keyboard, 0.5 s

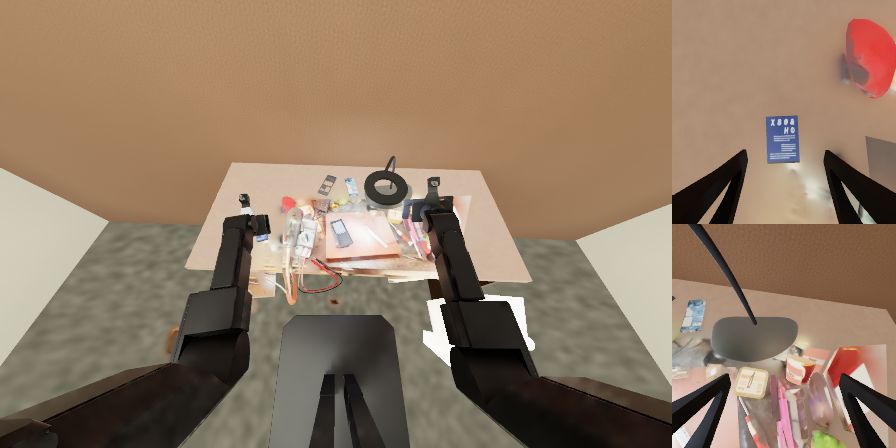R 293 512 387, 10 52 85, 99 -16 -2, 99. L -286 610 337, -12 88 46, 98 2 22, 68. Base. Camera 683, 1 87 50, 100 -1 0

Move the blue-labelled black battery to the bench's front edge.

R> x1 L> a4 f18 s4 k3 q1 l1 x1
